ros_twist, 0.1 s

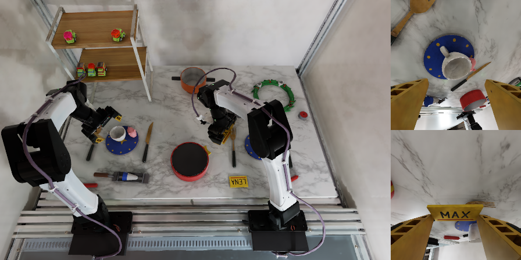R 330 -143 53, -13 -27 -96, 83 -56 4, 69. L 337 320 94, 13 -30 -94, 71 -63 30, 88. Camera -109 -6 850, 50 -1 -86, -1 -100 1

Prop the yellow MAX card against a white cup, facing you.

right_twist: {linear: {x: -0.021, y: -0.031, z: 0.032}, angular: {x: 0.17, y: -0.28, z: -0.22}}
right_gripper: {position: 0.062}
left_twist: {linear: {x: 0.000, y: 0.000, z: 0.000}, angular: {x: 0.00, y: 0.00, z: 0.00}}
left_gripper: {position: 0.089}
